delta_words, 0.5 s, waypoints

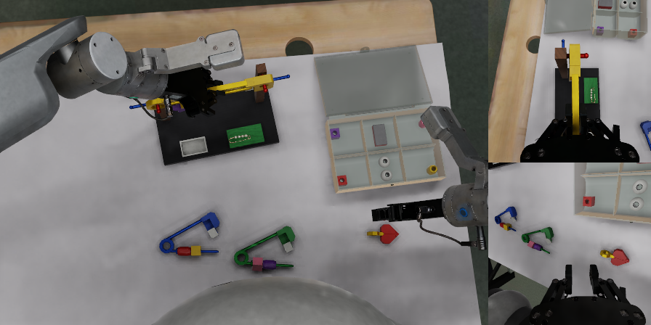R 217 1047 119, -51 86 2, 85 51 11, 22. L -43 999 301, 57 81 13, 20 2 -98, 8. Camera 1190, 0 98 19, 100 0 0

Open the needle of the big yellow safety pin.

R left 30 up 13 away 12 tipaway 3 cw 6 tipleft 7 close 8 L right 4 up 3 near 20 tipaway 0 close 8
